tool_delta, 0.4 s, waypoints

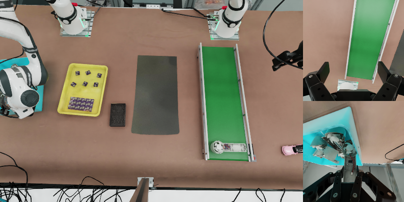R -764 898 298, -78 61 15, -14 7 -99, 43. L 491 574 326, 5 100 4, -99 6 -11, 89. Camera 1039, 1 95 32, 100 -1 0

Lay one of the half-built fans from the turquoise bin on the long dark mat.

R419480435500501499460
